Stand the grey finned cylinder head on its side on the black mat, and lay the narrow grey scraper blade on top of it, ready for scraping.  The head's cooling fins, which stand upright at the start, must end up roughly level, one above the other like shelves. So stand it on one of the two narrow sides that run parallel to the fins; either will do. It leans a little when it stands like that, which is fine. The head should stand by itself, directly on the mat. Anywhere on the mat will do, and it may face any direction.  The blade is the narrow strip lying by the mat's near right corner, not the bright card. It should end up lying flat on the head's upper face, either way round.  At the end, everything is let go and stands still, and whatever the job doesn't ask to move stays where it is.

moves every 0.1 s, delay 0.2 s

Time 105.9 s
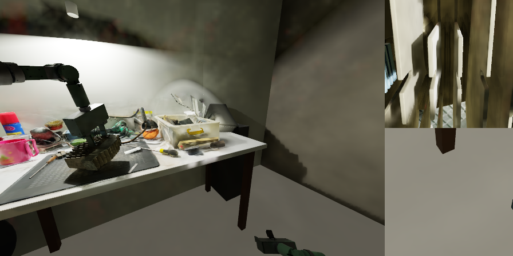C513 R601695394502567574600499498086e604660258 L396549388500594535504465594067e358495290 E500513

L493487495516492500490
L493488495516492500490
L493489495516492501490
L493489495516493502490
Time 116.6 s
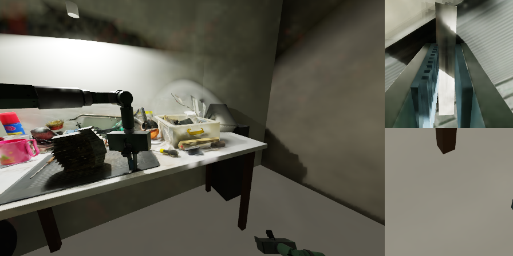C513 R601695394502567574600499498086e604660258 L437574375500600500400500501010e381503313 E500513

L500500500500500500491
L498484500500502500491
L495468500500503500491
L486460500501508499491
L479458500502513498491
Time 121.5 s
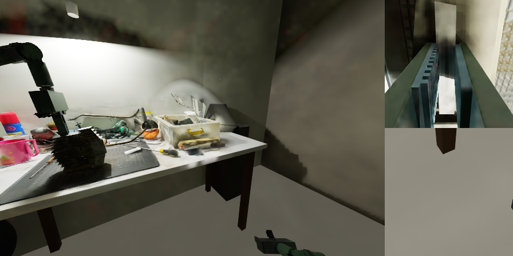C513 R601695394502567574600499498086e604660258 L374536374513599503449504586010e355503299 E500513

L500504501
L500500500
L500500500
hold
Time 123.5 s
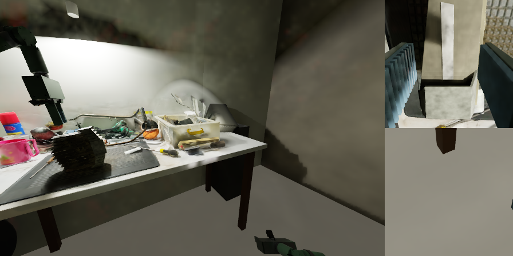C513 R601695394502567574600499498086e604660258 L373525373513599504449503586040e364500303 E500513

hold
hold
hold
hold
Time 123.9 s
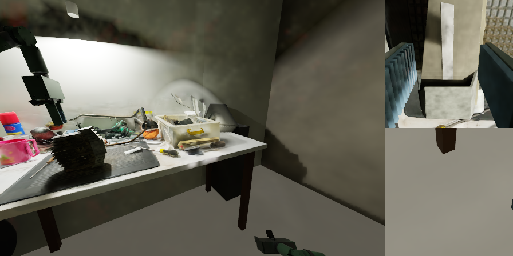C513 R601695394502567574600499498086e604660258 L373525373513599504449503586040e364500303 E500513

hold
hold
hold
hold
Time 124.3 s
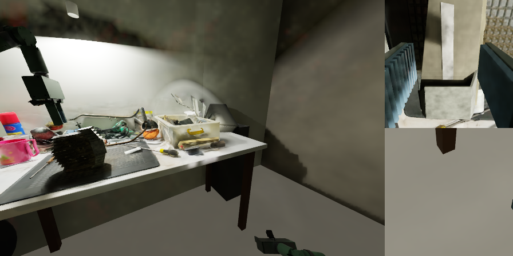C513 R601695394502567574600499498086e604660258 L373525373513599504449503586040e364500303 E500513

hold
hold
hold
hold
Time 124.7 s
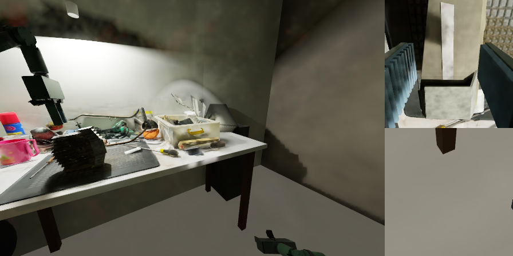C513 R601695394502567574600499498086e604660258 L373525373513599504449503586040e364500303 E500513

done
